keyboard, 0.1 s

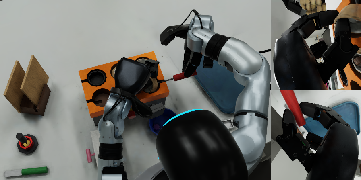R 146 827 440, -10 49 -86, 1 87 49, 16, tips 13 75 130, 13 95 129, -36 41 63. L 42 815 426, 39 80 45, -47 59 -65, 2, tips 7 -85 125, 7 -89 125, -41 -45 60. Camera 950, 0 90 43, 100 0 0

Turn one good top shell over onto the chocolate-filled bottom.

R> x16 L> a1 r3 x2
